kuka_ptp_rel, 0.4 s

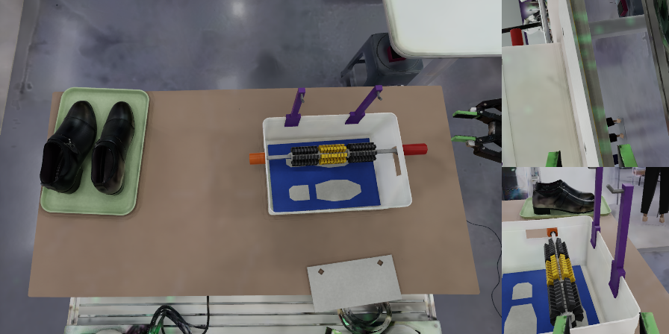R joints -58 18 27 -115 62 86 -136, 538 -458 224, 18 97 -19, 98 -17 8, 50. L joints -98 38 -9 -116 94 94 -59, 72 -201 17, 92 -35 -15, -13 8 -99, 37. Camera 305 3 847, 23 -1 -97, -2 -100 0

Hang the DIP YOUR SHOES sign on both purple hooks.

R: GRIP(49.7)
L: PTP_REL {A1 -0.09, A2 2.36, A3 0.80, A4 1.88, A5 0.27, A6 -1.54, A7 -2.58}
L: GRIP(37.6)
